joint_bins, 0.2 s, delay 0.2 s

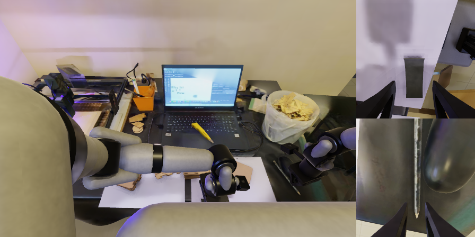R joints -63 51 -106 -73 88 31 -3, 341 -365 31, -2 0 -100, 30 -95 -1, 21. L joints -35 12 -85 -96 47 76 15, 284 -48 29, 0 -1 -100, -99 -16 0, 43. Torso joints 709. Base. Camera 63 60 653, 70 0 -72, 0 -100 0

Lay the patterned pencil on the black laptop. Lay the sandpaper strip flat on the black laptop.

131 126 129 131 127 127 128 61 132 128 129 128 115 129 121 119 128 128 128 128
